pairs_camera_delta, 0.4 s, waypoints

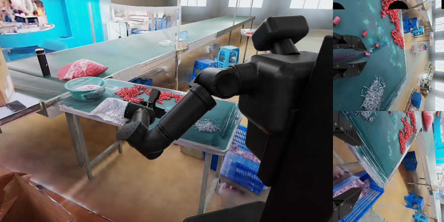R 516 -32 1188, -34 19 92, 91 -17 37, 108. L 24 25 1192, 55 16 82, 76 31 -57, 30. Camera 635, 1 -88 -47

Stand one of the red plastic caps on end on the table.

L: position x=-5 y=-3 z=+7 rotation rx=-1.2 ry=+3.5 rz=+3.3 grip=-1
